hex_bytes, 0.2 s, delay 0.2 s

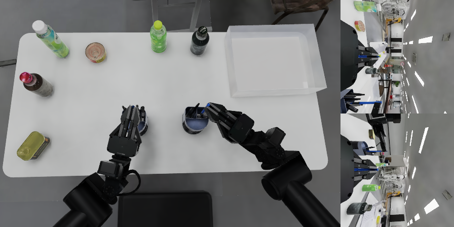R 135 622 155, -81 -14 57, 58 0 81, 7. L -88 619 144, 22 -14 97, 98 0 -22, 7. Camera 847, 3 98 22, 100 -3 0

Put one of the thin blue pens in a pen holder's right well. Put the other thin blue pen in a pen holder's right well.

6F17EC7DA800800800FFF6FE7E27B17FC804802FFF
